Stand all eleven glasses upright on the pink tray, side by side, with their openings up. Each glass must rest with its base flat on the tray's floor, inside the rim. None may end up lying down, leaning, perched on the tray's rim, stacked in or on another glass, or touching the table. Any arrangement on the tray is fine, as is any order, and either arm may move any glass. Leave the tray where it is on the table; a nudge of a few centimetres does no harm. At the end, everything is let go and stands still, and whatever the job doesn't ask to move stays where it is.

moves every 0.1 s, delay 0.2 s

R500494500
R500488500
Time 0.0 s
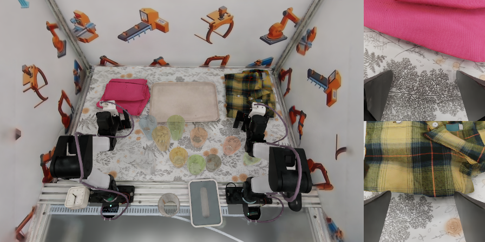C562 R583723374517540590598497483096 L416730378493547588599497510095

R496476499
R493461501502498500500
R484449501504496500500
R477447499503494500500
R468461490500491500500
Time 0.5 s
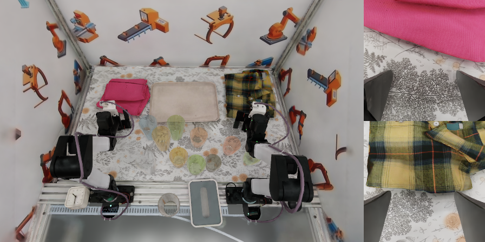C562 R581716373516540590599497484096 L416730378493547588599497510095

R465475484498490500500
R466485482498490500500
R467486480499489500500
R467483479500488500500
R466482478501486501500
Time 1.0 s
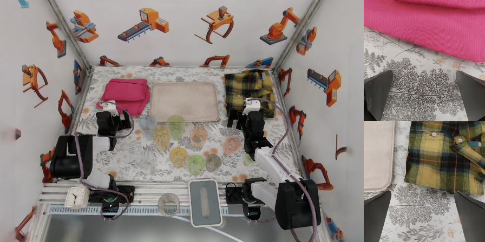C562 R566706368500540592600497501096 L416730378493547588599497510095

R465484476501484501500
R464485474500483501500
R467487476500483500500
R466490474500482500500
R465492473500480500500
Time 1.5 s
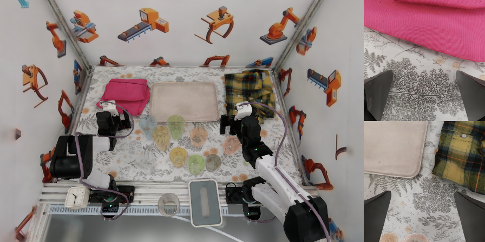C562 R552701359481539590598498521096 L416730378493547588599497510095

R470492476501482500500
R469494475501481500500
R468496472501480500500
R471497474501481499500
R471498473502481499500
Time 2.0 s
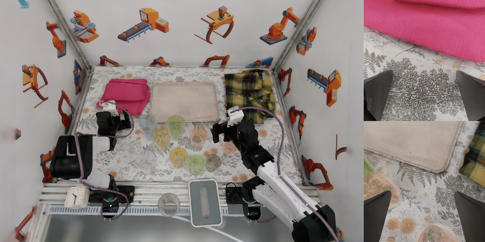C562 R540699351461539584591500542096 L416730378493547588599497510095

R469499471502480499500
R472499473501482500500
R471499472501482500500
R470498472502481500500
R471498472502482500500
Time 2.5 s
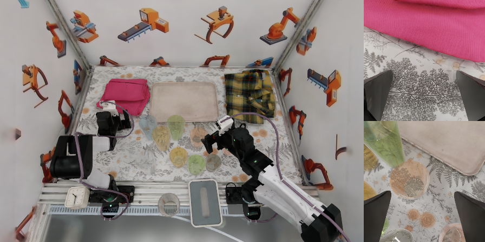C562 R527700340441539571577500564096 L416730378493547588599497510095

R470498471502482501500
R469498471502483501500
R466498470502482501500
R466498473503484502500
R469496479503488503500
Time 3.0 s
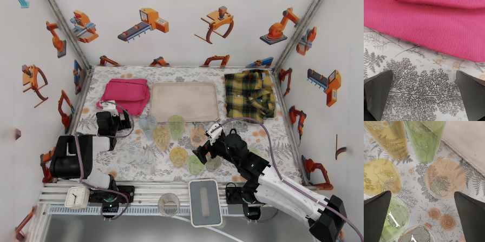C562 R514701327426540554559501581096 L416730378493547588599497510095

R474495484503491503500
R478493489503494504500
R483491495504497505500
R485490497504498505500
R488492498503499505500
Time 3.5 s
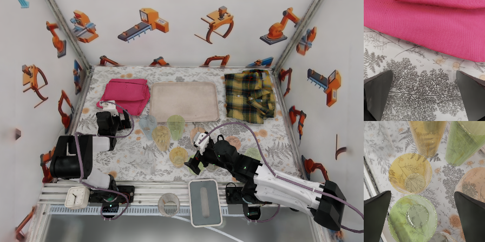C562 R506704319420542543547500588096 L416730378493547588599497510095

R489494499503499504500
R490495499502500504500
R490495499502500504500
R490495498502500504500
R491494499502500505500
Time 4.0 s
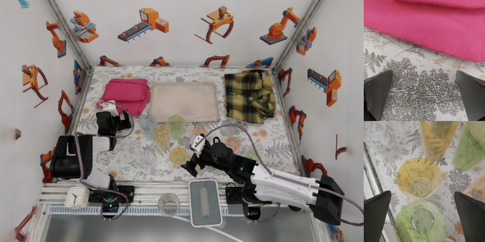C562 R503705317418541540544500590096 L416730378493547588599497510095

R493493501502501505500
R495492502502501504500
R496492503502502504500
R496492502502502504500
R496492502501501504500
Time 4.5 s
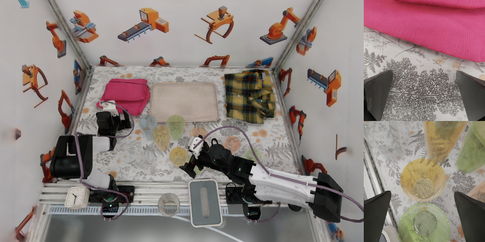C562 R502705317418540540543500590096 L416730378493547588599497510095

R497494502501501503500
R499496502
R500498502
hold
hold
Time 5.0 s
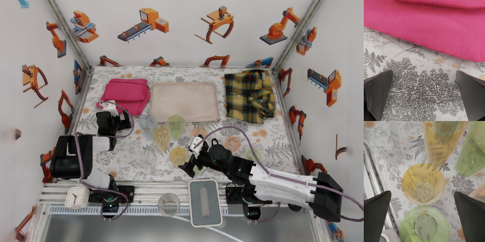C562 R501703317417537541544500590096 L416730378493547588599497510095

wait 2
R499507501498500497500
R498514502497500494500
R497522502495500490500
R496524502495500489500
R491521504495500489500
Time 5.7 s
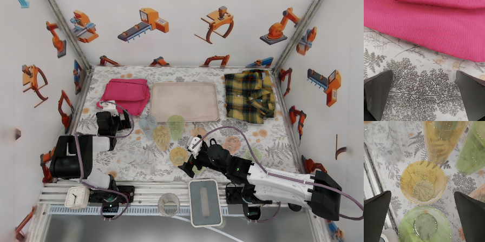C562 R501710317420545539544500590096 L416730378493547588599497510095

R487514506495500490500
R487506507497500493500
R487502506498500495500
R489502505498500496500
R489501506498500496500
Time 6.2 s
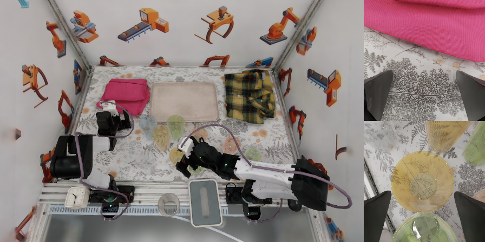C562 R497717319425555537544500590096 L416730378493547588599497510095

R490500506499500497500
R490498505
R492498504
R491497505499500499500
R489495506
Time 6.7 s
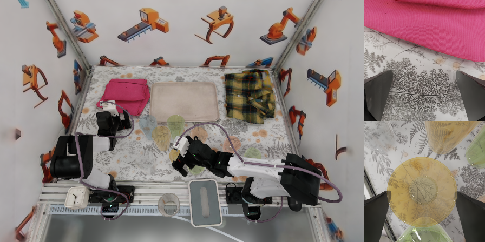C562 R495720320428560535544500590096 L416730378493547588599497510095

R488494505500499499500
R491494504
R493493503
R495494502
R496494502
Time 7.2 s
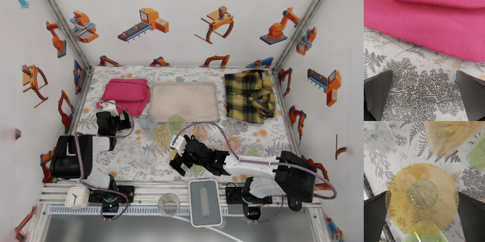C562 R493721321429561535544500590096 L416730378493547588599497510095

R496494502
R497496501
hold
R502504498
R502503498
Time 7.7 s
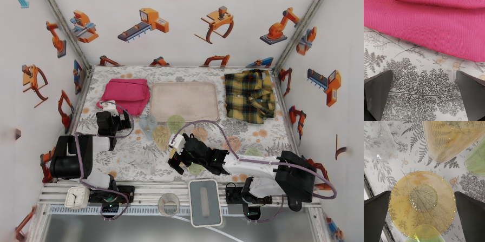C562 R492719322428560535544500590096 L416730378493547588599497510095

R501501499
hold
hold
hold
hold
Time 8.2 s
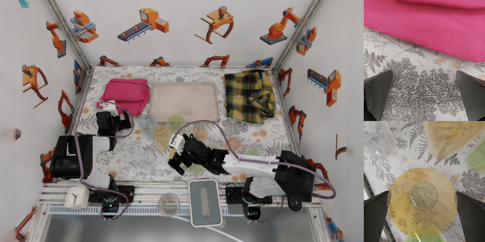C562 R492719321429561535544500590096 L416730378493547588599497510095

R499499501500500501460
R500499500500500501460
R500499500500500501460
R500499500500500501460
R500499500500500501460
R500494500 L500495500
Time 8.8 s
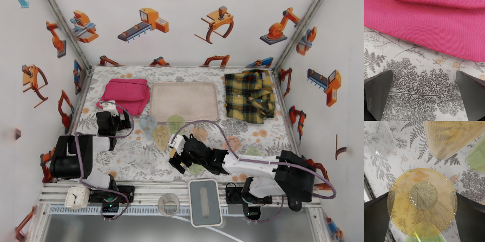C562 R492719321429561535544500590084 L416730378493547588599497510095

R500488500 L500490500
R500476501 L500479500
R500465502 L500467502
R501449505 L502454502
R504441507501501502490 L504449499502501500500
R508436508 L509446490500502500500
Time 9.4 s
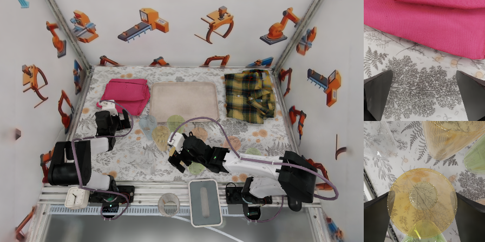C562 R492712322429561535544500590084 L416723378493547588599497510095

R511435507500501499490 L513446482498503500500
R514437505 L518445477496504500500
R515439504498501498490 L518446475495504500500
R518450509498501497490 L521454471494504500500
R520461515498502497490 L524462467494505500500
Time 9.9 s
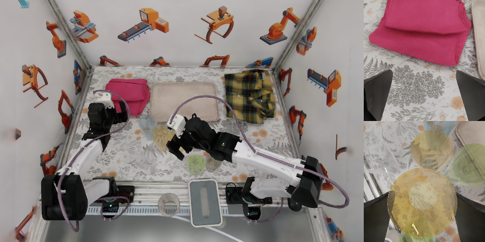C562 R492682329428557539547500588084 L422696373499542591600496503095

R520483524497504496490 L527479464494506499500
R518499530497504495490 L527489465494506499500
R513508529496503495490 L523495470495504499500
R510506531497503497490 L524495473497505499500
R507499534499504500490 L525492474499505499500
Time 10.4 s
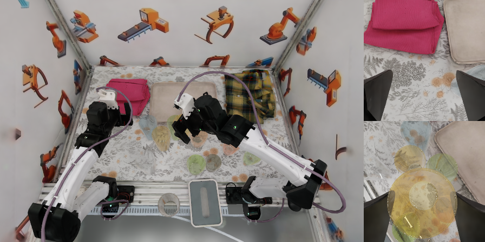C562 R499674341433560544555500584084 L434689362509547588600496491095

R506496538501505501490 L528491473500506499500
R502495526501503501490 L517492481
R501495528501503501490 L516494482500502499500
R500494532501504502490 L519495481500503499500
R503494542501507502490 L528493477501506498500
